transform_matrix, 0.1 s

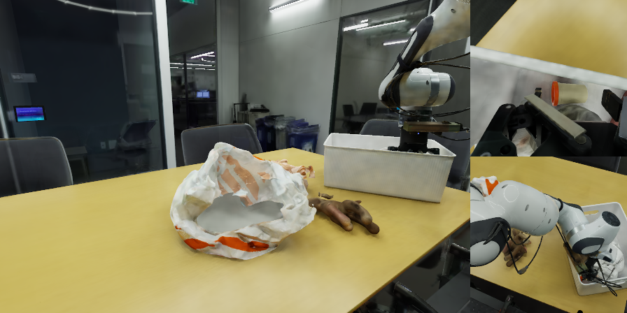R 453 -322 68, -16 14 -98, 65 76 0, 76. Camera 18 554 351, 86 -44 -26, -46 -89 0
matrix: -0.740 0.653 -0.163 0.453 0.639 0.757 0.135 -0.322 0.212 -0.004 -0.977 0.068; gripper: 0.076

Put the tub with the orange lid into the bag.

matrix: -0.747 0.653 -0.125 0.460 0.636 0.757 0.152 -0.323 0.194 0.034 -0.980 0.047
